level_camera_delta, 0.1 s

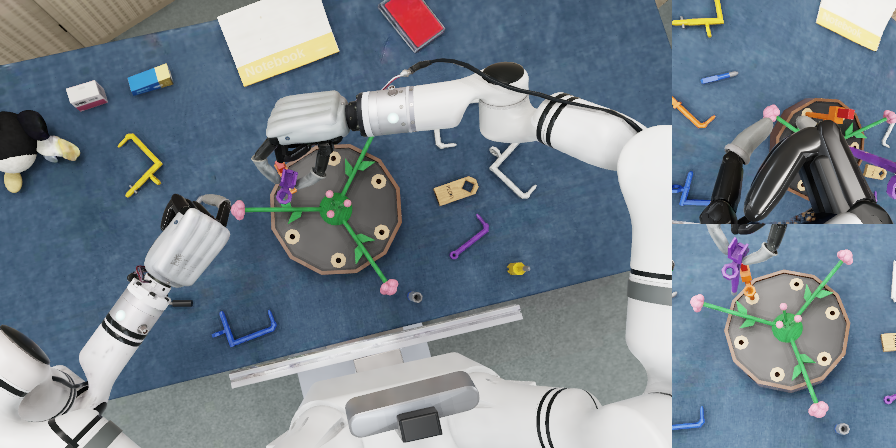R -68 704 132, -27 44 -85, -96 -14 23, 19, tips -20 102 114, -37 120 137, -30 83 79, -44 83 63, -60 81 54. L -204 746 100, 5 88 47, 76 -34 55, 23, tips 17 98 119, 42 120 139, 32 81 77, 43 81 61, 56 86 48. Camera 1008, 0 99 10, 100 0 0

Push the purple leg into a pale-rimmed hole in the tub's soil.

R506521483499491490481t500500500i500500500 L481508497498490489506t500500499i500500500
